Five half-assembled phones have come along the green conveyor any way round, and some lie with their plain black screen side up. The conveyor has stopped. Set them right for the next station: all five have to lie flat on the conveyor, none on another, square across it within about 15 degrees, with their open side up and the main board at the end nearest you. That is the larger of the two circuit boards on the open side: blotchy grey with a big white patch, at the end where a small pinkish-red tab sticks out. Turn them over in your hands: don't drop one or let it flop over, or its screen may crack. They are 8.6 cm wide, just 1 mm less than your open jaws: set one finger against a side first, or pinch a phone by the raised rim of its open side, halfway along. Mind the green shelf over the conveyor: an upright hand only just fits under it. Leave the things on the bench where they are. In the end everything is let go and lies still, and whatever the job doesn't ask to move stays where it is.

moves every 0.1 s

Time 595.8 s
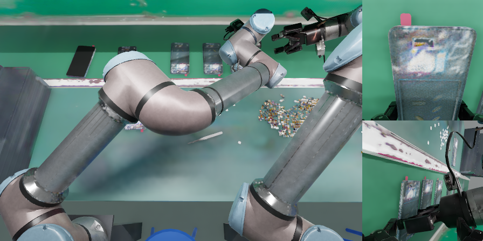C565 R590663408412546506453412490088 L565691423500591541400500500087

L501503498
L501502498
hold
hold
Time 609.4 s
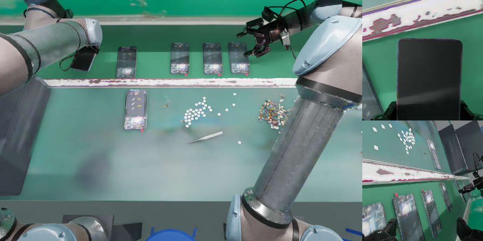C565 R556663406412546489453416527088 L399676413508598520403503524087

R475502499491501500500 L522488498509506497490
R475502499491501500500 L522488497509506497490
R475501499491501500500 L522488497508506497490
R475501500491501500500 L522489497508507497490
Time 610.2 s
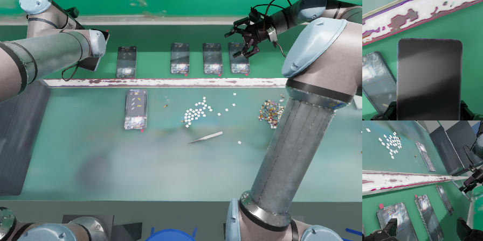C565 R545663406412544484453421540088 L409671412516593533406504535087

R474502499492501500500 L523490497509506496490
R475502499491501500500 L523490497508506497490
R474501499491500500500 L523490497508507497490
R474501499491500500500 L524490496508507497490
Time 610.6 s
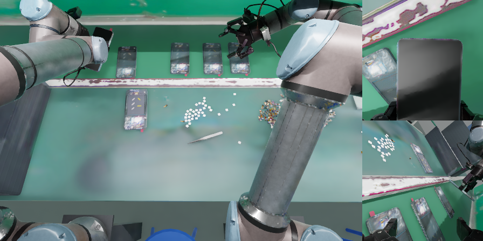C565 R538663405412543481453424546088 L415668411521590539409504540087

R475501499491500500500 L523491496509507497490
R475501499491501500500 L524491496509507497490
R475502499491501500500 L524491496509507497490
R475502499491501500500 L524491496508506497490
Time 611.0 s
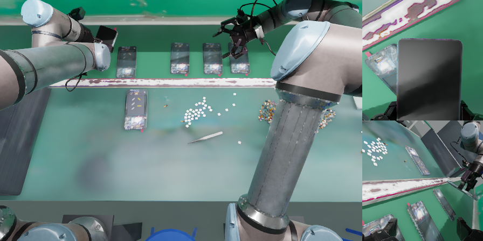C565 R532663405412542478453428551088 L421666410526586544411503546087

R475502499491501500500 L524492496508506496490
R475501499491501500500 L524492496508506496490
R475501499491501500500 L523492497508507496490
R475501499491501500500 L524492496509507497490
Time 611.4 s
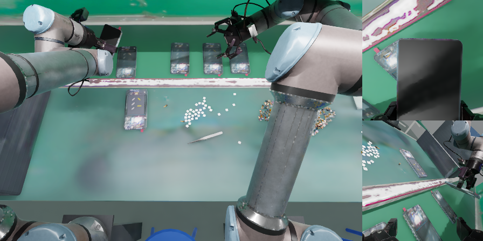C565 R526663405412540476454432557088 L426664409531582548414503550087

R474501499491501500500 L524492496509507497490
R475501499491501500500 L524492496509507497490
R474501499491501500500 L524492496509506497490
R475501499491501500500 L524492496508506496490
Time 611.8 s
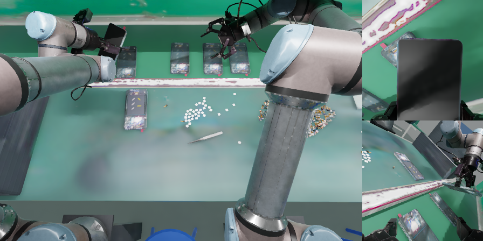C565 R521663404411539474454436562088 L432662408535577553417501555087

R474502499491500500500 L524492496508506496490
R475502499492500500500 L524493496508507496490
R475502498492500500500 L524493496508507497490
R475501498491501500500 L524495496508507497490
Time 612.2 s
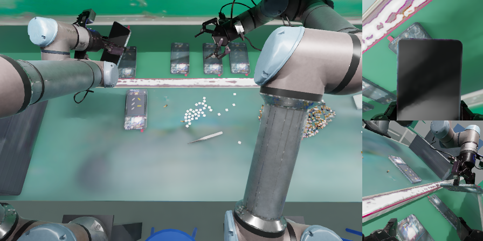C565 R515663404412537471454441566088 L437660407541572556420499560087

R474501498491501500500 L524496495508507497490
R475501498491501500500 L524496495508506497490
R474501499491501500500 L524496495508506497490
R475501499491501500500 L524496495508506497490
